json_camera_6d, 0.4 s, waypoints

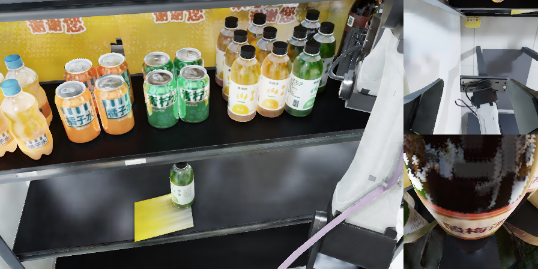R 355 -147 733, 42 -47 78, 90 30 -31, 62. L -359 -79 338, -9 34 94, 98 -12 13, 87. Camera 486, 0 -73 -69
{"right": {"position": [0.355, -0.147, 0.733], "rotation": [0.085, -0.834, -0.546, 0.903, 0.296, -0.311], "gripper": 0.062}, "left": {"position": [-0.359, -0.079, 0.338], "rotation": [-0.159, -0.934, 0.321, 0.984, -0.121, 0.134], "gripper": 0.087}}

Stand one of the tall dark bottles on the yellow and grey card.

{"right": {"position": [0.292, -0.069, 0.627], "rotation": [0.065, -0.845, -0.531, 0.959, 0.201, -0.202], "gripper": 0.020}, "left": {"position": [-0.359, -0.079, 0.338], "rotation": [-0.159, -0.934, 0.321, 0.984, -0.121, 0.134], "gripper": 0.087}}
